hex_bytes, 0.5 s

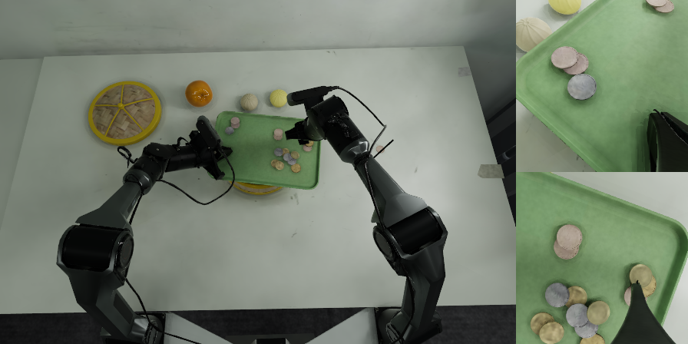R 124 783 406, 0 95 32, 97 -7 22, 38. L -97 831 376, 64 66 39, 52 -1 -85, 0. Camera 912, -2 93 36, 100 2 0

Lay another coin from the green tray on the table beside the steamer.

7BC7E38957AE80086E98C800800800800800800FFF
